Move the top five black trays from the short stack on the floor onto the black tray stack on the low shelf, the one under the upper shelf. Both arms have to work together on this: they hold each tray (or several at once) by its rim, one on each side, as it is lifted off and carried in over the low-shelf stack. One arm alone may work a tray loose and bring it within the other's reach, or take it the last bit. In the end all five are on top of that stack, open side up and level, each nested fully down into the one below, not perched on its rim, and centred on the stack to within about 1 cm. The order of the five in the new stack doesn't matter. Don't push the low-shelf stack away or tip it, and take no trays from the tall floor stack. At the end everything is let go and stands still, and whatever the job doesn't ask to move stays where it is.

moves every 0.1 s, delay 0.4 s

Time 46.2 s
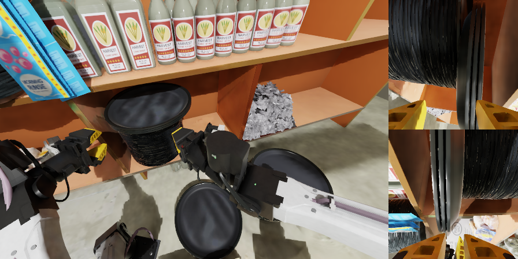C544 R478571321433506574503600496015 L421571322522525594511403523042

R494484503503500503500 L502494498502500502500
R494486503503499502500 L501496499
R496487502503499502500 L500496499
R498486499503499501500 L500496499
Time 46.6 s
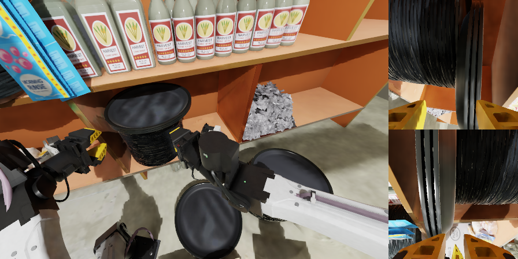C544 R476573324435506576504600495015 L421570322522524595512403522042

R499485498 L501496499
R500485498 L501496499
R500486498 L501496499
R500487498 L501496499
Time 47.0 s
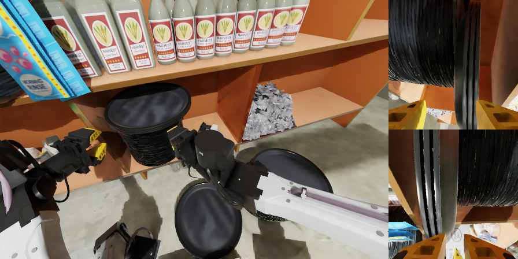C544 R474573326435505576503600496015 L421570322522523595513403521042

R500487498 L501496499
R500487498 L501496499
R500487498 L501496499
R500490498 L501496499
R500494498 L502496499
R500497498 L502496499
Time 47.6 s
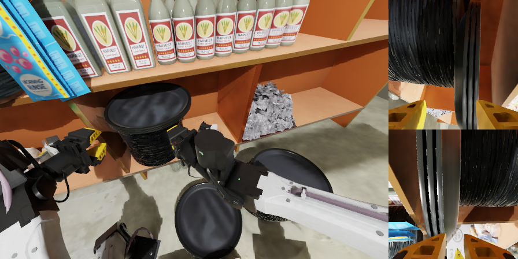C544 R474572326435504576502600496015 L421570322522523595513403521042

R500497498 L501497500
R500497498 L501497500
R500497498 L501497500
R500497498 L501497500
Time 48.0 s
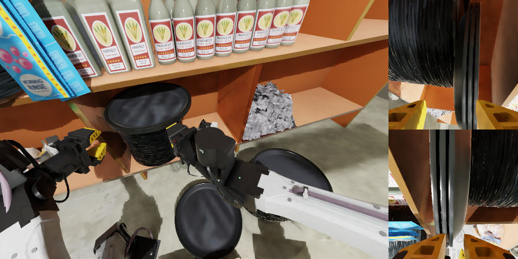C544 R474570326435503576502600498015 L421569322522523595513403521042

R500497498 L501497500
R500497498 L501497500
R500497498 L501498500
R500497498
R501497499
R501497499
R501497499
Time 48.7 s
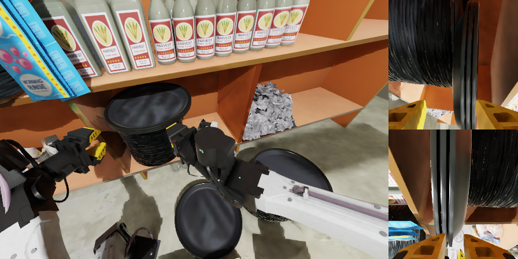C544 R474570326435503576503600498015 L421569321522523595513403520042

R501497499
R501497499
R501497499
R500494501
R498490502
R497491505
R496496508
R494505511
R492511513
